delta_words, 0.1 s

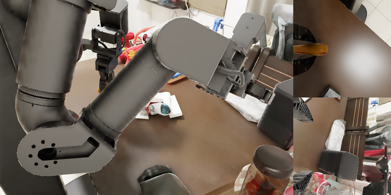R 261 325 512, 56 58 59, 72 3 -70, 105. L -164 492 774, -11 99 8, 33 -5 94, 28. Camera 598, 0 56 83, 100 1 0

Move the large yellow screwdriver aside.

L left 19 down 5 away 14 tipaway 1 cw 8 tipleft 4 close 28
